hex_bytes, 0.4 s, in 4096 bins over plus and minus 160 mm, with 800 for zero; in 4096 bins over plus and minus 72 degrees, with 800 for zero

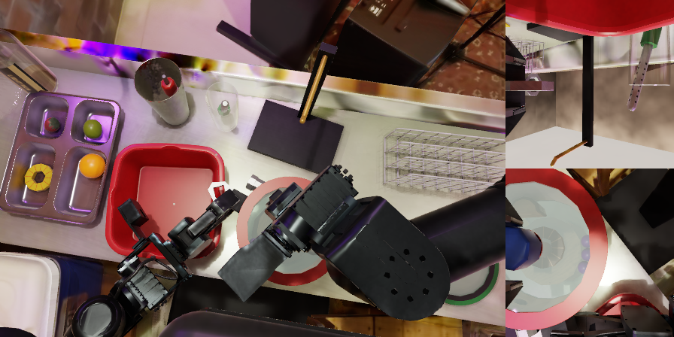R 64 604 51, 0 100 1, -69 -1 72, 54. L -39 664 95, 73 -2 68, -2 -100 -1, 42. Camera 802, 0 97 23, 100 0 0

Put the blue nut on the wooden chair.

8187F081080B804884A81800800800800800800FFF
